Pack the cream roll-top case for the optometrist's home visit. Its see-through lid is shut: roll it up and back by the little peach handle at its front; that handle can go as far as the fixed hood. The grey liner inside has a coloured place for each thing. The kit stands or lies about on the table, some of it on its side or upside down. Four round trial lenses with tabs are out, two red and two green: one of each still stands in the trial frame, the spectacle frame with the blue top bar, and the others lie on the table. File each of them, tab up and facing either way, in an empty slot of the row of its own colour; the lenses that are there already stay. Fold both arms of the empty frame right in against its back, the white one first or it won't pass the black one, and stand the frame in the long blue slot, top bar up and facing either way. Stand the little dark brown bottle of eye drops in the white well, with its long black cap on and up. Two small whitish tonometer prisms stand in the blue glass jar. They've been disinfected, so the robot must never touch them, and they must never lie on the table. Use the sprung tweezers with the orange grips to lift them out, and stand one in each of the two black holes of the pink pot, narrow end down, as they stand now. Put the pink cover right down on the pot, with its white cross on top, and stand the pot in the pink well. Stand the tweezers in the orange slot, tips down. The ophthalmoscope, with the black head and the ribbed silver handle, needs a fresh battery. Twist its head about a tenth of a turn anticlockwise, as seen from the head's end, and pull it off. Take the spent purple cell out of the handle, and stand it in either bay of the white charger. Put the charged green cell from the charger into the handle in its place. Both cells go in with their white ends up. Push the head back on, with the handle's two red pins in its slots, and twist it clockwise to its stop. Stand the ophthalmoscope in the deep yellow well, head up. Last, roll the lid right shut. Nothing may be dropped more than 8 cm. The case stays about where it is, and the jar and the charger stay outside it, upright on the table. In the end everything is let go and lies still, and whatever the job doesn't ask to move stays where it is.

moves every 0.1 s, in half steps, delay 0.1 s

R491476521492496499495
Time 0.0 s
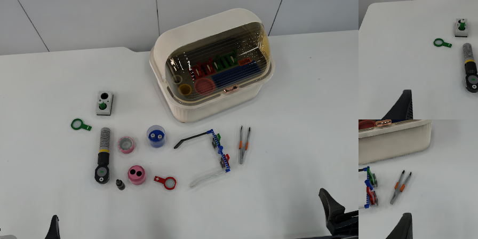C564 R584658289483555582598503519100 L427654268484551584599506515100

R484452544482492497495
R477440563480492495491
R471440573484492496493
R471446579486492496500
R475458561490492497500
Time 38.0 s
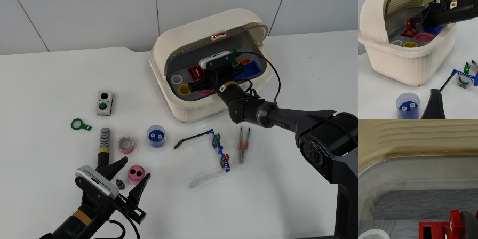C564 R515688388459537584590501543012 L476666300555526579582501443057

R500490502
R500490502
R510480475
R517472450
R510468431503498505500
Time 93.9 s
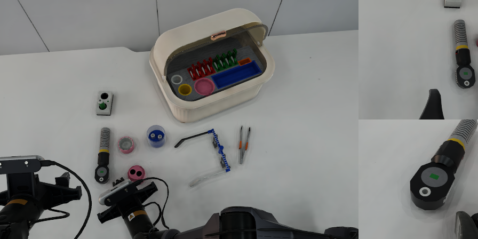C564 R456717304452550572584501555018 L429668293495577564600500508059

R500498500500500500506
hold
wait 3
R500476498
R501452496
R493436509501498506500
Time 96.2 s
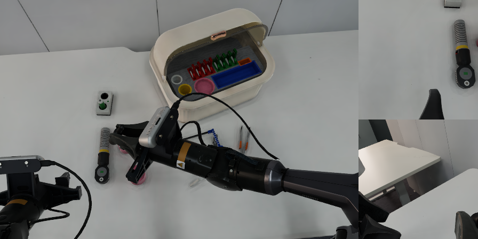C564 R468643314407515533536524590018 L429668293495577564600500508059

R579534614502516474500
R570554619500520472500
R558560619498522473500
R550568620495522475500
R541578621493522477500
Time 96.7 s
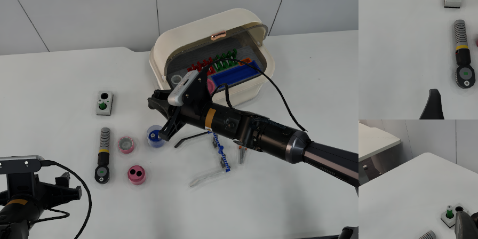C564 R484651338416531545551513585018 L429668293495577564600500508059

R537584620493520477500
R531586620495520479500
R528586619495518479500
R520580614496516483500
R515574607498516488500
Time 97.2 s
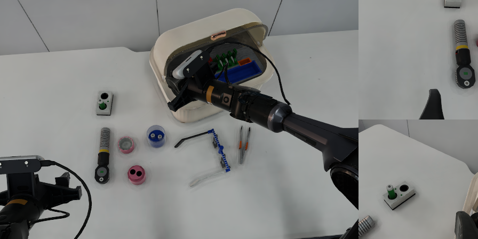C564 R492670363430546555564505577018 L429668293495577564600500508059

R507562582501512492500
R501550561501508496500
R499542536
R497540522
R496524512
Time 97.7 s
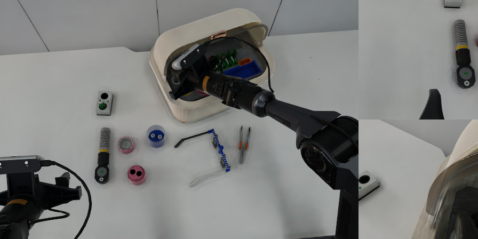C564 R494684377438552559569500573018 L429668293495577564600500508059

R493508507
R492494503501500506500
R490490501501500506500
R490490501501500506500
R490490501501500508500
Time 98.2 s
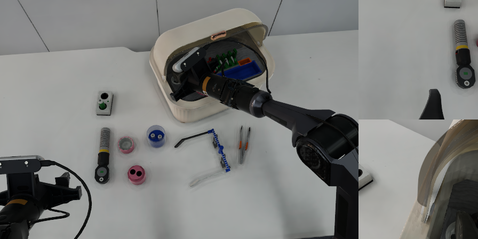C564 R495687378439552559569499572018 L429668293495577564600500508059

R490490501501500506500
R492494499
R496498499
hold
hold
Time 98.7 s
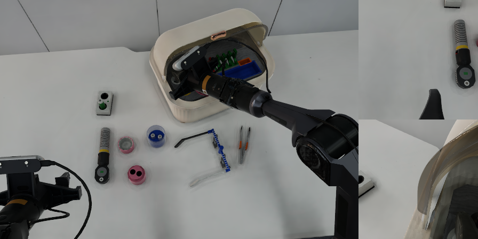C564 R494686379438550560570501572018 L429668293495577564600500508059

hold
R496500497
R493502495500498500500
R493508495
R492512497498498500500
R494516497
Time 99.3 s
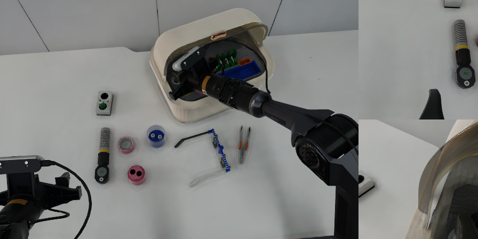C564 R494687379438550560570501572018 L429668293495577564600500508059

R498518498
R500514498
R500516500
R502520498
R502522498
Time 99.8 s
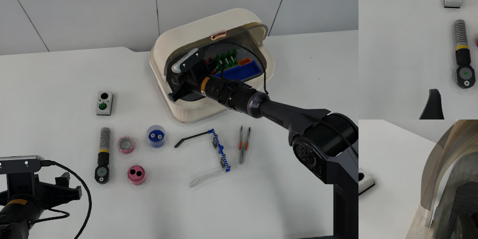C564 R494688379437550559569501572018 L429668293495577564600500508059

R500500500500500500500
R500500500
hold
hold
R502508500
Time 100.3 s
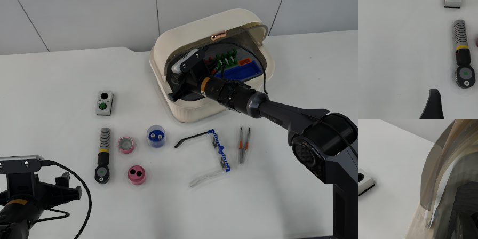C564 R493689379437550560569501572018 L429668293495577564600500508059

R502514498
R502518498
R503524496
R503528494
R503532494
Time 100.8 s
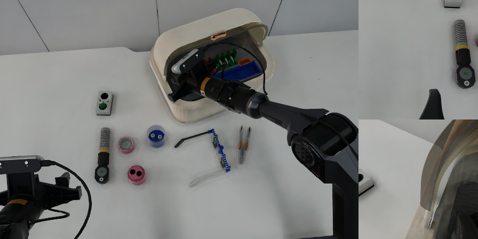C564 R493689379437549560569501572018 L429668293495577564600500508059

R503528494
R503522494
R505514495
R505512495
R503512494
